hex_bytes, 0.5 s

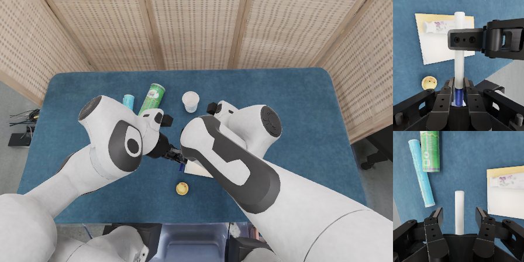R -23 670 219, -53 84 14, 81 55 -22, 50. L -56 671 158, 53 84 -14, 81 -54 -22, 13. Camera 878, -1 93 36, 100 1 0

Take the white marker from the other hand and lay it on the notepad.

805807812800800800FEA8037FB7FD800800800FFF
